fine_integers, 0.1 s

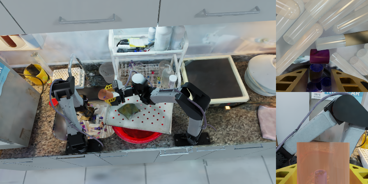R 195 145 235, -17 99 0, 98 17 9, 50. L 259 345 -196, 10 -3 -99, 94 -33 11, 26. Camera -197 -5 967, 48 -1 -88, -6 -100 -2
19508,14493,23501,-10357,-13478,-11501,4990,25915,34506,-19606,24931,17722,1062,2615

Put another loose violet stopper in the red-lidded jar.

19510,14493,23487,-10380,-13479,-11484,2958,25317,34199,-20357,25293,17490,708,2565
